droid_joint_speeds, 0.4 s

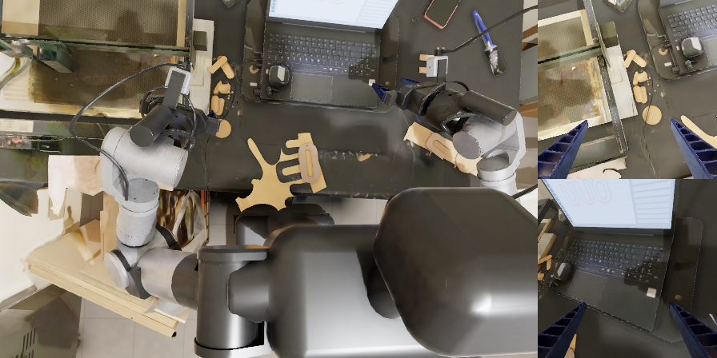R joints -9 -43 3 -124 -51 67 -69, 421 -197 159, 62 40 -68, 24 -92 -32, 103. L joints -3 39 26 -139 54 101 87, 340 318 213, 54 -15 -83, -29 -96 -1, 103. Camera 159 202 992, 1 -9 -100, 0 -100 9

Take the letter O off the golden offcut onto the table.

[-0.64, 0.29, 0.83, 0.19, -0.07, 0.39, 0.86, 0.00, 0.00, 0.00, 0.00, 0.00, 0.00, 0.00, 0.00, 0.00]
